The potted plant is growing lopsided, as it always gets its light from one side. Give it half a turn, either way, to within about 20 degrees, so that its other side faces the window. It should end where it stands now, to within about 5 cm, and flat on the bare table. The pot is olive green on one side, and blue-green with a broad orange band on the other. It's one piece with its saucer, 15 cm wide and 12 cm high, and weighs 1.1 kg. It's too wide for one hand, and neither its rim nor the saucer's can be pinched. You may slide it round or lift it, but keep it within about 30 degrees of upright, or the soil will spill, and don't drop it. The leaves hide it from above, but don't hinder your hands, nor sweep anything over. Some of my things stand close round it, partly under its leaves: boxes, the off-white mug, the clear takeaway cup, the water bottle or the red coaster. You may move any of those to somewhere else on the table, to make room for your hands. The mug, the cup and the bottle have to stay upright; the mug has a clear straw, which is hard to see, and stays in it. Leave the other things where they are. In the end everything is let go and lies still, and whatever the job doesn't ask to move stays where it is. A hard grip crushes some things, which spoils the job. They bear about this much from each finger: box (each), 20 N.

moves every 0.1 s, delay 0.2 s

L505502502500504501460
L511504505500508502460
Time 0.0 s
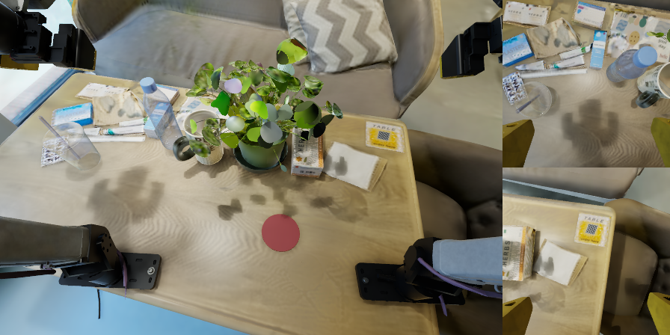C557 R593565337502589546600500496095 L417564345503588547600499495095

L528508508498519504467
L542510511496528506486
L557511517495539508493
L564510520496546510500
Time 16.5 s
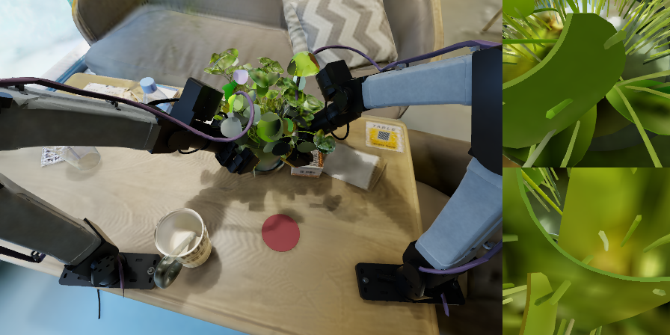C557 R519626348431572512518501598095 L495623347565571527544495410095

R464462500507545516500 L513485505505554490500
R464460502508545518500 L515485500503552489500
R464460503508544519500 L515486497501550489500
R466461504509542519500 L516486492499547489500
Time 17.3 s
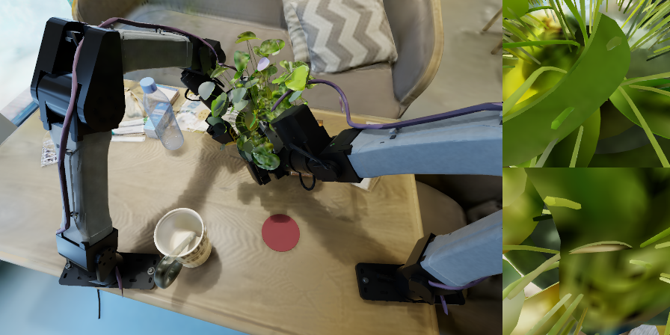C557 R508625338464574558584499554095 L496623363563573472458501409095

R495472522511523511500 L505489466487516494500
R507481510509515506500 L494492473488508497500
R515490500506511501500 L485495484489504500500
R512489492506490501500 L482498502494486504500
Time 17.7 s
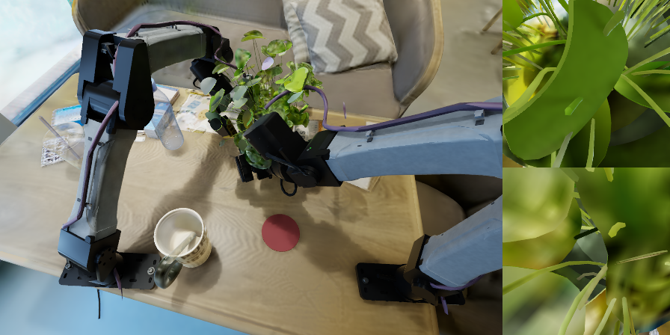C557 R506624338475573564593500536095 L497623364559572463442506419095

R509486486505470502500 L481501519500469509500
R510478489506453506500 L481495507501454513500
R509474496506443509500 L488478497505445513500
R516478503507437509500 L501464488504438502500
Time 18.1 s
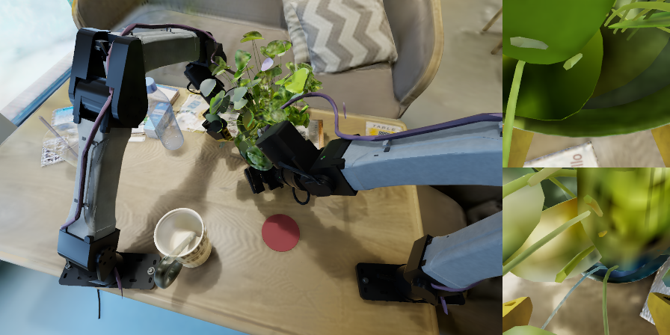C557 R512627332469576557587498549095 L491628365557576469453500412095

R519481504507433509500 L514461490504432491500
R519484509506431509500 L513473487504427479500
R516484515504431510500 L507483485504422473500
R506484522503432511500 L502496475504423476500
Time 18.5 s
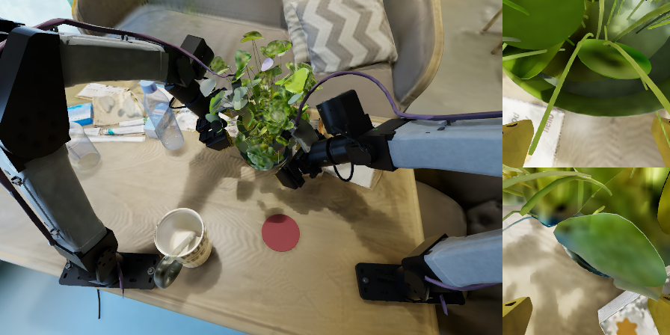C557 R525624337440576525546507589095 L488621356557581513515505401095

R503484523502435511500 L502500469505425481500
R496486522501440510500 L510495473506434484500
R494488519500445509500 L514492481505441487500
R490493517502457507500 L519490492504454489500
